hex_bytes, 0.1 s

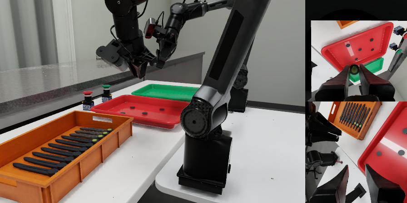R 29 86 818, -29 72 -64, -22 60 77, 31. L -42 104 700, 10 85 52, -73 -29 62, 20. Camera 293, 0 27 96, 100 0 0

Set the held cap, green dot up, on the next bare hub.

7ED83A8987737967BDB0E8B17F282E8578C7830DA8
